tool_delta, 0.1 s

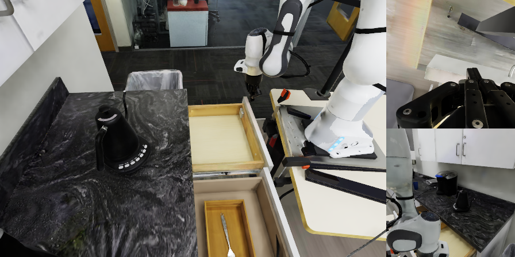R 304 662 816, 16 99 3, 29 -2 -96, 1. Camera 847, 0 74 68, 100 0 0

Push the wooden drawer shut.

R513499502498499502499
